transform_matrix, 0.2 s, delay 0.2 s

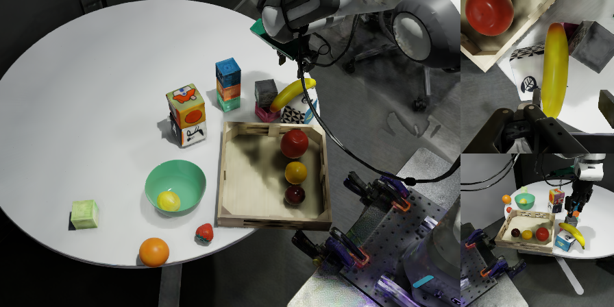R 561 -190 190, -1 -2 -100, 99 -10 -1, 63. Camera 85 590 1110, 37 -42 -83, -75 -66 0
matrix: 0.102 0.995 -0.015 0.561 0.995 -0.103 -0.015 -0.190 -0.017 -0.013 -1.000 0.190; gripper: 0.063

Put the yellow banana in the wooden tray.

matrix: 0.185 0.983 -0.001 0.552 0.983 -0.185 0.002 -0.198 0.002 -0.002 -1.000 0.197; gripper: 0.064
